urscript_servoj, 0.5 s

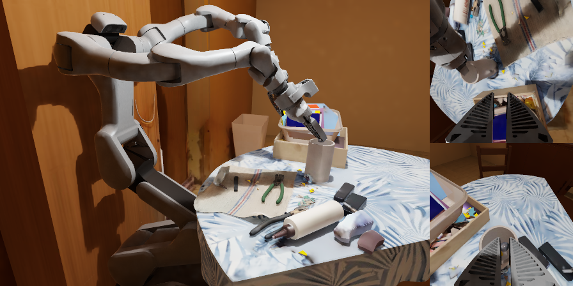R joints -4 0 -71 -50 82 -55 -23, 751 149 172, 60 32 -73, 55 -83 9, 17. L joints -47 57 131 -112 -17 27 -57, 606 241 232, 41 -4 -91, -86 33 -39, 26. Camera 729 -915 510, -32 88 -34, 94 34 0
servoj([-0.0656, 0.0015, -1.2397, -0.8778, 1.4390, -0.9589, -0.4090]) # right
rq_move(219) # right
servoj([-0.8178, 0.9967, 2.2800, -1.9605, -0.3039, 0.4757, -0.9865]) # left
rq_move(199) # left

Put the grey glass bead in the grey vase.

servoj([-0.0769, 0.0347, -1.2594, -0.8368, 1.4165, -0.9241, -0.3866]) # right
rq_move(227) # right
